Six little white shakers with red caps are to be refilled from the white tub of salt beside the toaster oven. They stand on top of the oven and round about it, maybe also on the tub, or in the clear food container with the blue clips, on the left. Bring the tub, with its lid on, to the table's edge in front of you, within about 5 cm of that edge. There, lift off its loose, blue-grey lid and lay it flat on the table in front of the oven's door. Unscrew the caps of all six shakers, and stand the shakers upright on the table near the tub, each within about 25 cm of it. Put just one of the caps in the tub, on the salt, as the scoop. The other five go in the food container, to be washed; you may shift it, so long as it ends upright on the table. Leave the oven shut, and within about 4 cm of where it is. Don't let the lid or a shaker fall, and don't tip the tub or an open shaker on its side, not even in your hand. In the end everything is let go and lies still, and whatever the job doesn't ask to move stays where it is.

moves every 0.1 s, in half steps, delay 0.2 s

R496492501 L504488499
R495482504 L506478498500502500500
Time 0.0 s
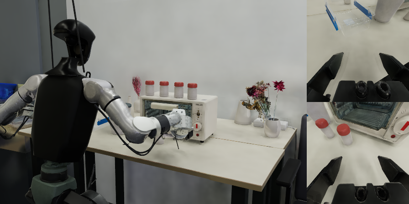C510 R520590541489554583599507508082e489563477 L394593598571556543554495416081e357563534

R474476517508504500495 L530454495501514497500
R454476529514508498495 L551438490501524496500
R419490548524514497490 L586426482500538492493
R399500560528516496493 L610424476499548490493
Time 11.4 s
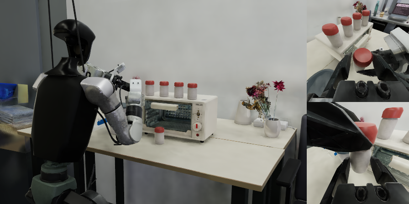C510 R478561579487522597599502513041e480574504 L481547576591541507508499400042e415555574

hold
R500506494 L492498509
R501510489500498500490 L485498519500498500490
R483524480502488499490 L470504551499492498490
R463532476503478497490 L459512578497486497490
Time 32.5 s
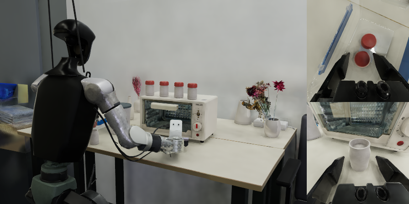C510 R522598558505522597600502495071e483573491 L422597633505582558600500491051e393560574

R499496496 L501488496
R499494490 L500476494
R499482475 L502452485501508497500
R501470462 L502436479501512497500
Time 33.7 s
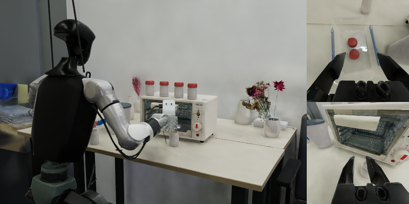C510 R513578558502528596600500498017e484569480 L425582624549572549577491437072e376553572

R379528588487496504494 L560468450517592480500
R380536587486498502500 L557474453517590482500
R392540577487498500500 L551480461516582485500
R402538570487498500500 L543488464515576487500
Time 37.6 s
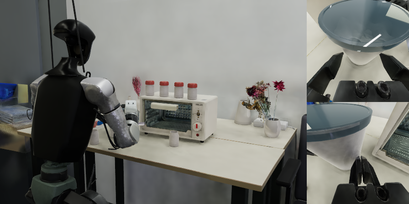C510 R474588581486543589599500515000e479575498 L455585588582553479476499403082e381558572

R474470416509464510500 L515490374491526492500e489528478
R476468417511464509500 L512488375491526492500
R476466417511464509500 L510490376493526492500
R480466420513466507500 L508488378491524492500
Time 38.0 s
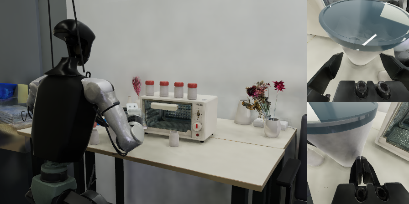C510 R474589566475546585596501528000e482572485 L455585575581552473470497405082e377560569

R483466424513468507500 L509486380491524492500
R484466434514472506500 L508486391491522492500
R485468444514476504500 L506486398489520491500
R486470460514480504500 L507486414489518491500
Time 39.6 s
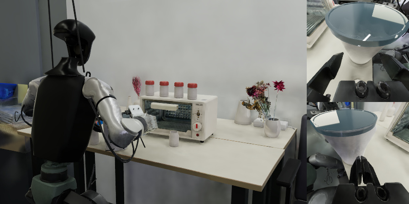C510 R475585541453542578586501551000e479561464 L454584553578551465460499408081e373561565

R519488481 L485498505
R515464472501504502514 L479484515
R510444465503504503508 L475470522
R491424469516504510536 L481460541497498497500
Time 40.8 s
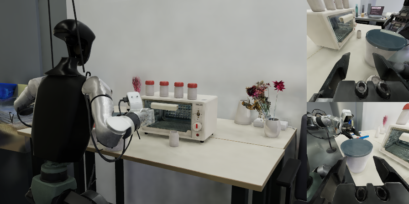C510 R472567535452521585587499549059e471558457 L451571571594528480480499402048e367560561

R505502494 L499502504499496496500
R503502495 L499506498
R503502497 L497508499
Re505490496 L499506496
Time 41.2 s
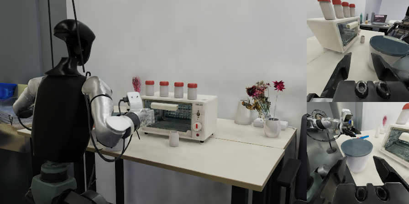C510 R472567535453520586587500548059e471558456 L452569573597520486485499401043e367562559

Re506492498 L499508496
L499506496
L499504496
hold
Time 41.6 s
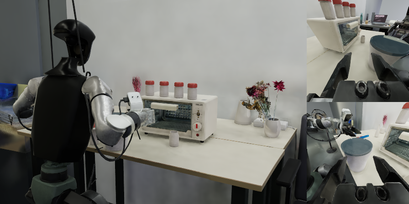C510 R472568534453521586588501548059e471556456 L451569573597521486486499401043e367562559

hold
hold
hold
R498500501 L501502496
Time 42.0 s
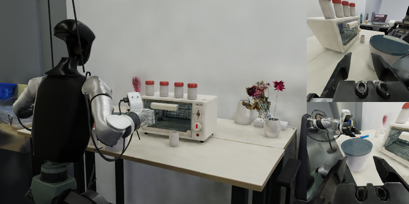C510 R472568534453521586588501548059e471557456 L451569572597521486486499401043e367562558

R494502502 L500504494
R490506503 L503504489
R484508503 L504504484
R485508505 L505504484
R485506507 L505504484
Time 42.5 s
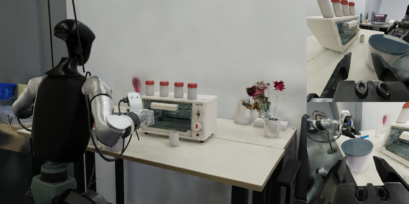C510 R472568535453520586588502548059e471557456 L452570571597521486486499401043e367562558

R490504507 L507502487
R492502509 L505502490
R493502511 L506502492
R493502511e514494504 L508500491
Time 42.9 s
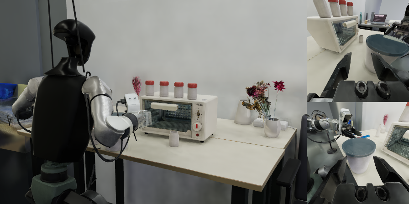C510 R470569536453520586588502548059e471557456 L452570569597521486485499401043e367563557

R491502511e516494504 L509500487
R491500511 L510500486
R488496510503498501500 L507498483497502499500
R488496508 L507498483497504499500
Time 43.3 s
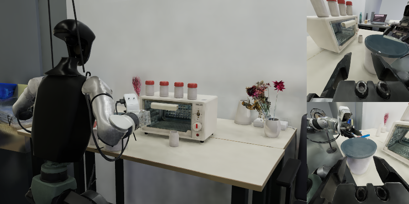C510 R469570537453522586588501548059e473557457 L453570567597521486486499401043e367564557

R489496505503496501500 L505498484497506497500
R493496504 L504498480497508497500
R492496502 L502498479495510497500
R492496502 L502498479495510497500
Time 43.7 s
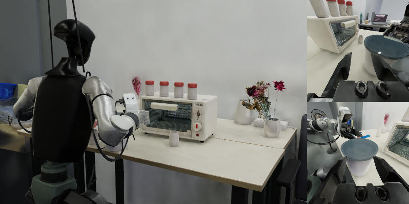C510 R468570538453521586588502548059e473557457 L454570566597521487487499401041e368564557

R492490502 L502492479495510497500
R492486502e512486498 L502488479495510497500
R492480500e516480497 L502482479496510499500
R492472500504496501500 L502474479495510497500
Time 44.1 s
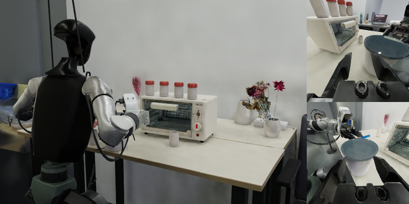C510 R468570538453521585588502548059e473557457 L454570566597521487487499401041e368564557

R494472502506496500500 L502474479497508497500
R494476502506496500500 L502478479497508497500
R494484502 L502486479497508497500
R492486502 L502490479495510497500
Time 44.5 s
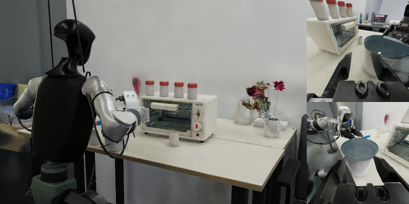C510 R468567538452522585587502548059e475554457 L454568566597521487487499401041e368563558

R492490502 L502492479495510497500
R492490502 L502492479495510497500
R492490500 L502492479494510495500
R492490500 L502492479496510495500
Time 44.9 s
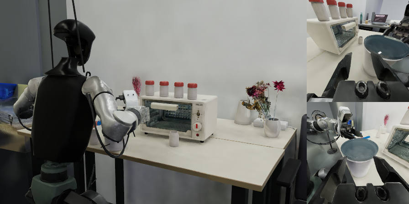C510 R468566538452521585587502548059e476554457 L454567566597521487487499401041e367563559

R494490500 L502492479496510495500
R494492502 L502492479497510497500
R494492502 L502494479497510497500
R492492502 L502494479497510497500
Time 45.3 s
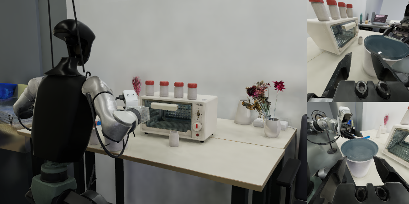C510 R468566538452521585588502548059e476554457 L454567566597521487487499401041e368563559

R492492502 L502494480497510497500
R494492502 L502494479497510497500
R494492502 L502494479497510497500
R497490503 L507492481497510497500
R501488504 L509490482495510497500
R511484507 L518486484495510497500
R518480509 L527484485493510498500
R531480511 L538484488493510498500
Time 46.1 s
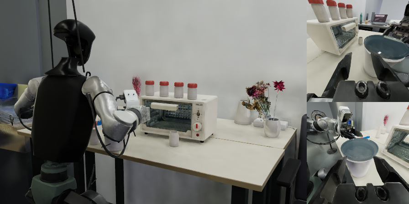C510 R469566539453521585588502548059e476554457 L455567567597521487487500401041e369563560

R538480513 L545486488493510498500
R545482517 L553492490493510498500
R552486519 L560496492493510498500
R556488520 L565500493494512500500
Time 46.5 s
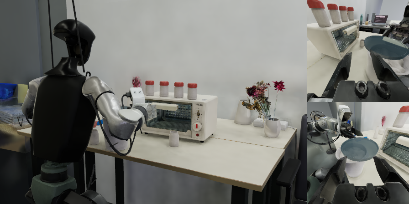C510 R476564541453521586588502548059e481553460 L463564569597521487487500401041e377564565

R556492520 L567504492494512500500
R557492522 L569504491494512500500
R559492522 L570502491496512499500
R554494519 L565504488496514501500
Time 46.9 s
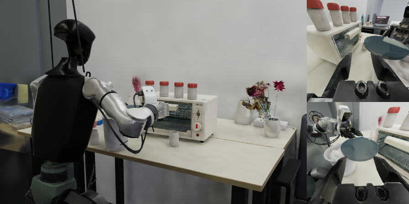C510 R486564544453521586588502548060e486554465 L473564572597520487487500401041e386565569

R547500517503496497500 L560508485496514501500
R534510515501496496500 L547516481496514501500
R523518512501496496500 L537520476497514499500
R509534508500494494500 L523530472498514501500
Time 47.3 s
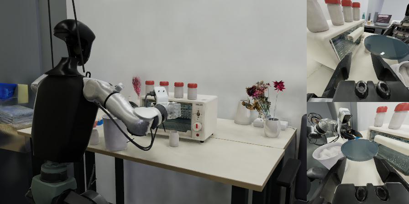C510 R497565548453521586588504547060e491555472 L484567576597523487487498401041e396566570

R500546508500496494500 L516538472500512500500
R496556508498496492500 L513548469500512500500
R496562508495496491500 L513552469500512500500
R496566508497494490500 L515554468500514500500
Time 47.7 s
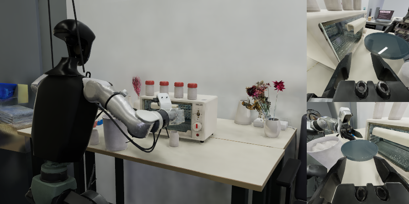C510 R498572548453523585588504548060e491557474 L485575576595527487487498401041e399567569

R494568508497494490500 L515554466500514500500
R494566508498494492500 L517554466500514500500
R492564509496494493500 L517552466500514500500
R493558511498494492500 L517544466500514500500
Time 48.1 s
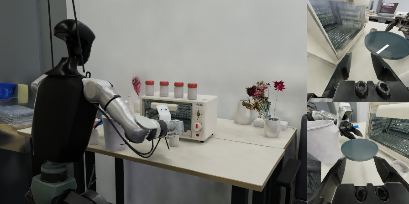C510 R498585548453528584588504548060e489562477 L485588576594532488488498401041e400570566

R491552511498494492500 L517540466499514498500
R491538511500494494500 L518526465499514496500
R491528511501494496500 L518518463499514496500
R491514513503494497500 L518506465498514494500
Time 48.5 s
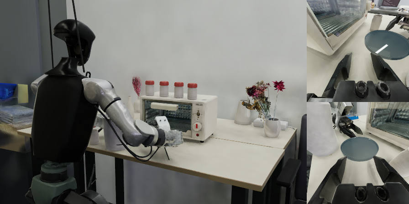C510 R498597548454533583588503548060e488566481 L485599576593536488488498401041e402572564

R491506513503494497500 L517500466496514495500
R493496511505494496500 L510502472497512499500
R494492506503494497500 L506502477498510501500
R498494501502494499500 L498504488499506503500
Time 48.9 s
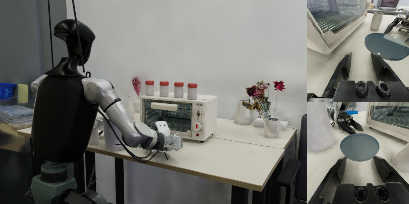C510 R499601548455535582588503547060e487568483 L486600576593534487487499401041e404572563

R502494493 L493506498499504504500
R505494490501496497500 L492506507
R512496490499500498500 L490506514499500504500
R514496491 L489508518
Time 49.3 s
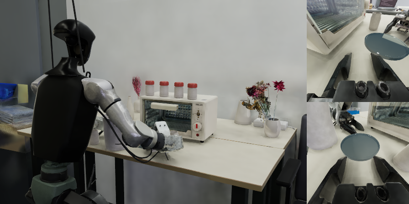C510 R498601547453535581587503549060e487568483 L485600575593534485484499401041e403572563

R513496494 L491508518499496504500
R510496497 L495506510
R506496500 L496508508
R506496500 L497508505
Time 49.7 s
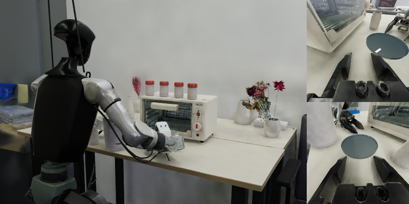C510 R499601545453535581587502549060e487567483 L484600577593534485484499401041e403572564

R506496500 L499506503
R506496500 L499506503
R505496503 L499506503
R503496503 L498506501
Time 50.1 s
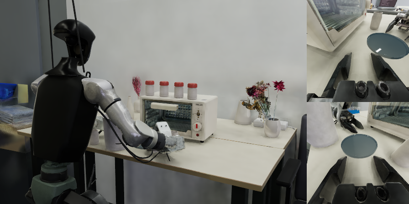C510 R500601545453535581587502549060e487567483 L484600578593534485485499401041e403572564

R501496502 L498506501
R501496502 L498506501
R501496502 L498506501
L498504501
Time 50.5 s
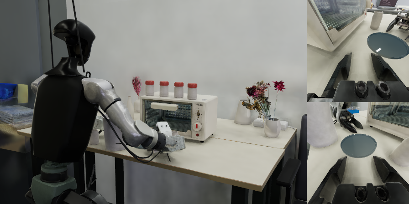C510 R500601545454536581587503549060e487567483 L484601578593535486485499401041e403572564

L498504501
L498504501
L498504501
L498504501
L498504501
L498504501
R500490500 L496494501
R500480500 L494484502
R496454508501496502500 L484450509500498500500
R488436516501492504500 L481414514501498496500
R474408539504484507500 L472374530500494492508
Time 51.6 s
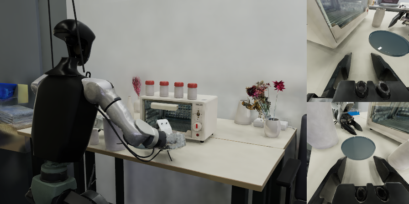C510 R500597546453535581587501550060e489565482 L481601580591540488487498401041e400570566

R463394557507476510500 L468354537499492490508
R455382572510470512506 L462340547499488490511
R450384574508468512506 L463334549499488490507
R452398567506470513500 L469332547500486492510
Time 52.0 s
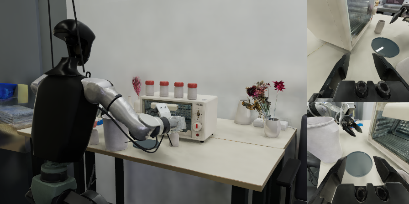C510 R496578555442529576579500561062e493560486 L473582588591541494494499400051e392563571

R458408561504472511500 L474332546500482494507
R472438544501480510500 L506342532499478496508
R482462531499488509500 L532354523499476498505
R491488513496496508500 L564384505497478499500
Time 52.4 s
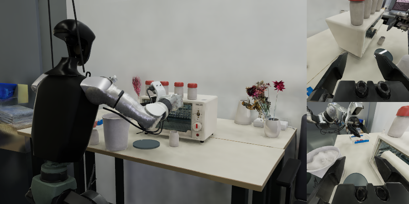C510 R489561566429522567568499573065e498556496 L469558596591541504504500400061e391552577

R495496506 L578412501496476501500e612446503
L568442496496482501500e592462494
Re506488498 L549458502498484501500
Re506488498 L521474512501488497500
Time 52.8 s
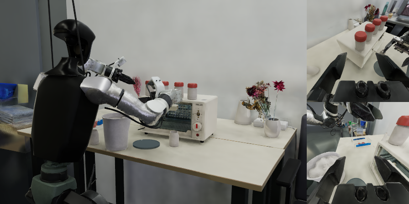C510 R487558568426521564565502576065e498554500 L482539595589543515517499401065e406541580

L514478504500496494500
R499498504 L505478503502498493500
R503496503 L506476500504500492500
R503498501 L508476498503502491500
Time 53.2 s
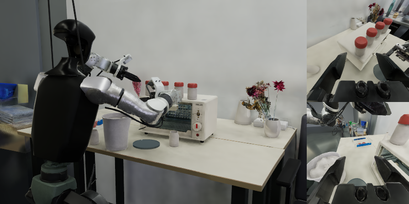C510 R487558568425520563565503576065e499553500 L484539597587545519523499403065e412539579

L507476496503502491500
L505480496502502493500
L503486497
L503492497
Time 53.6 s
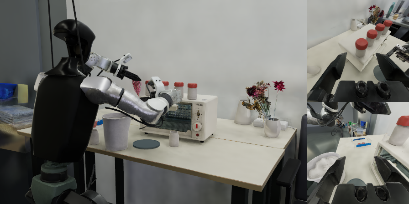C510 R487558569426520564565502576065e499553500 L485537597588543520523499403065e412539579

hold
hold
hold
L509504503
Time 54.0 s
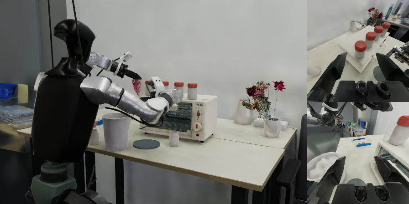C510 R487558569426520564565503576065e499553500 L485536597589542520522499402065e413538579

L518508505
L538520507
L552528511
L557532514
L554532519
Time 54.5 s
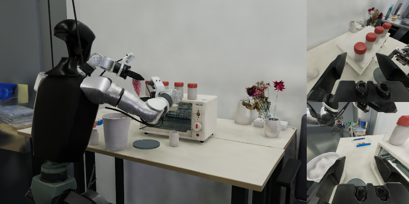C510 R487558569426520564565503576065e499553500 L489537597589542519522498402065e415538578

L538524515
L524516511
L509508508
L504502501
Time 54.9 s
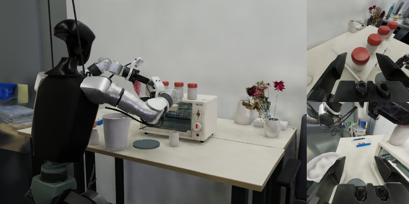C510 R487558569425520563565503576065e499553500 L498542599589542519522498402065e421537576

L502500499502500499465
L501498497502500499465
L501498497502500499477
L499500498502502499488
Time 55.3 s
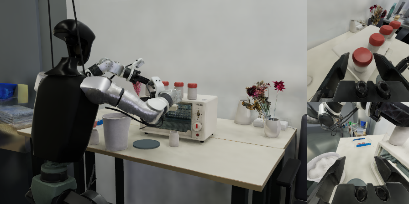C510 R487558569425520563565503576065e499553500 L499543600589542520522499403048e421537576

L499502498500502500488
L500502500500500500488
hold
hold
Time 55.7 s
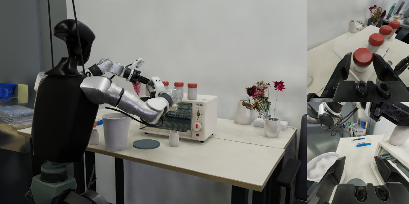C510 R487558569426520564565503576065e499553500 L499542600589542520522499402042e421537576

L496490495500504500490
L493480490500508500490
L479466465499528503490
L468456439499548503490
L451486410501572502490
L443522392499590503490
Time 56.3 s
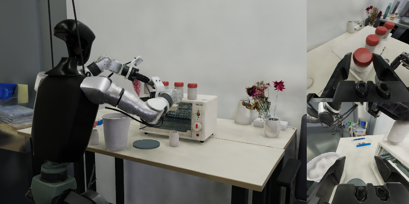C510 R487558569426520564565503576065e499553500 L496539597590542512513499401042e419536577

L440560393500596500490
L439582404499592498490
L453574435501568496490
L466550458502548493490
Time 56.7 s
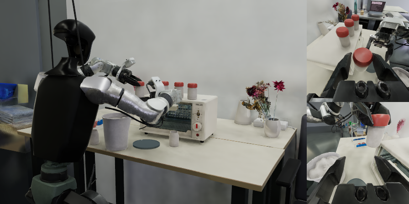C510 R487558569426520564565503576065e499553500 L485547579581543461458497409042e410538580

L484520482500524494490
L492508496499510498490
hold
L501496502
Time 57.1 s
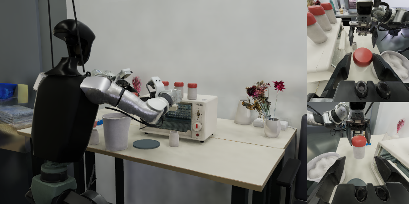C510 R487558569426520564565503576065e499553500 L480553574572542445440499420042e408543580

L503494501
L503494501
L501494502
L501494502
